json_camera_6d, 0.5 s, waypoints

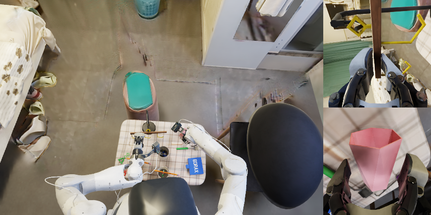R 174 193 1446, -9 14 99, 62 -77 17, 81. L -126 157 1222, 5 -76 65, 1 65 76, 11. Camera 1433, 2 -42 -91
{"right": {"position": [0.174, 0.193, 1.446], "rotation": [-0.781, -0.624, 0.024, 0.619, -0.768, 0.166], "gripper": 0.081}, "left": {"position": [-0.126, 0.157, 1.222], "rotation": [0.999, 0.031, -0.036, 0.008, 0.646, 0.763], "gripper": 0.011}}

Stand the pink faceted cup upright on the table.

{"right": {"position": [0.166, 0.188, 1.450], "rotation": [-0.796, -0.567, 0.213, 0.596, -0.795, 0.111], "gripper": 0.082}, "left": {"position": [-0.129, 0.152, 1.237], "rotation": [0.997, 0.074, -0.039, -0.006, 0.525, 0.851], "gripper": 0.000}}
